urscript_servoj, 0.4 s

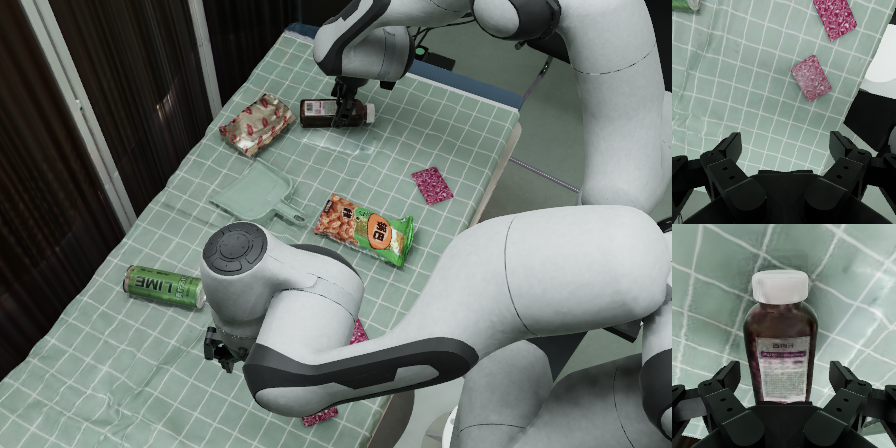R joints -1 30 -8 -123 47 160 52, 590 -350 37, 25 15 -96, -52 86 0, 85. L joints 20 -34 -15 -162 -11 128 37, 334 286 224, 0 0 -100, -92 -39 0, 85. Camera 40 574 1183, 29 -48 -83, -86 -51 0
servoj([-0.0175, 0.5174, -0.1381, -2.1528, 0.8284, 2.7978, 0.9162]) # right
rq_move(0) # right
servoj([0.3575, -0.5962, -0.2646, -2.8221, -0.1929, 2.2337, 0.6373]) # left
rq_move(0) # left

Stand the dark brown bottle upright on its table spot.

servoj([-0.0564, 0.5549, -0.0963, -2.1254, 0.8724, 2.8146, 0.8498]) # right
